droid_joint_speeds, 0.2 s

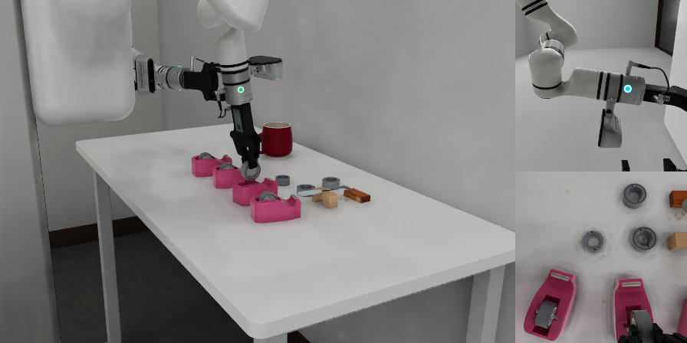R joints 68 98 37 85 60 -76 -107, 332 -58 92, 17 3 -98, 14 -99 0, 18. L joints -27 -79 -15 -58 149 73 63, 343 86 243, 39 -92 3, -2 -4 -100, 46. Camera -184 -1149 440, 42 86 -29, 90 -44 0

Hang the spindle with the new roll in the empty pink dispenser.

[-0.05, 0.04, -0.05, 0.01, -0.07, 0.04, 0.03, 1.00, 0.00, 0.00, 0.00, 0.00, 0.00, 0.00, 0.00, 0.27]
